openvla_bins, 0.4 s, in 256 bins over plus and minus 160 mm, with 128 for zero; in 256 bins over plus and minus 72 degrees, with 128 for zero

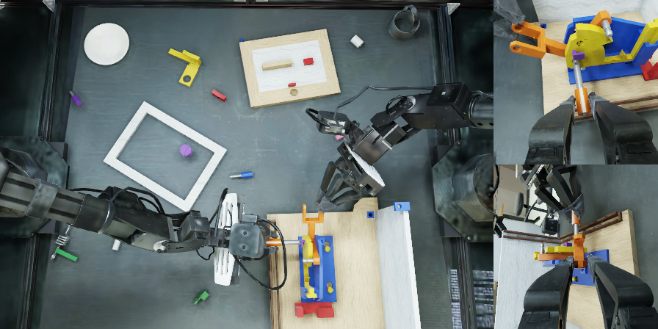R 133 70 737, -66 69 29, -2 -40 92, 13. L 46 142 761, 83 18 53, -8 98 -21, 13. Camera 857, 0 -20 -98

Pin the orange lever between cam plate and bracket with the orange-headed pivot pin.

128 128 128 128 128 128 29 133 127 129 128 128 128 0
